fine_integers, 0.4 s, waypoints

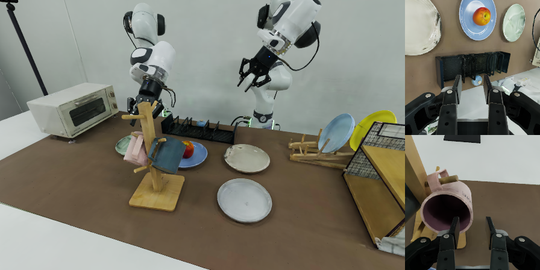R 681 -59 228, 77 -3 -63, 2 -100 7, 37. L 408 272 309, 3 -54 -84, 4 -84 54, 34. Camera 1190 318 529, -83 -23 -51, -27 96 0
68120,-5879,22759,27910,665,13186,3709,40792,27225,30937,25696,567,217,3420

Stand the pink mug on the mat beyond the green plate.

68837,-5612,21731,28017,947,13387,3658,40774,27234,30987,25697,599,185,3406
